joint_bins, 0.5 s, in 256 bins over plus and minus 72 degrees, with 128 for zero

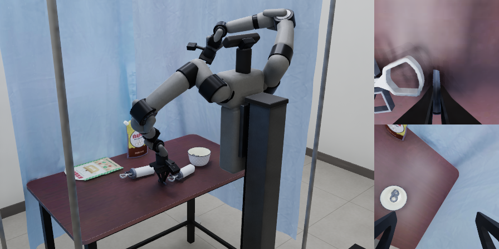R joints -130 52 -103 -106 112 50 10, 398 -138 484, 54 2 -84, 53 -78 33, 89. L joints -33 58 -69 -106 -72 -34 -48, 286 187 19, 0 -1 -100, -2 100 -1, 8. Camera -1088 1148 907, 73 -59 -34, -63 -78 0

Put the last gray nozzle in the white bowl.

128 128 128 128 128 128 128 252 117 128 127 113 152 137 106 0
